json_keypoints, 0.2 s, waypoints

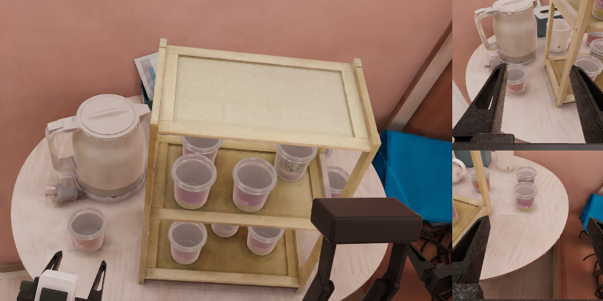R 180 -294 205, 96 18 -19, 19 -98 4, 89. L 159 271 232, 96 -26 -10, -27 -96 -5, 59. Camera -250 218 954, 64 -19 -75, -14 -98 13
{"right": {"points": [64.7, -314.9, 228.4, 170.2, -239.9, 203.1, 190.8, -347.1, 207.2]}, "left": {"points": [43.5, 303.0, 243.9, 147.9, 233.3, 230.0, 169.2, 309.2, 233.6]}}

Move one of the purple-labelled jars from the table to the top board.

{"right": {"points": [95.9, -315.5, 233.7, 192.8, -232.4, 201.5, 222.9, -336.2, 205.9]}, "left": {"points": [63.0, 298.0, 266.0, 158.1, 216.3, 251.3, 188.2, 288.4, 253.9]}}
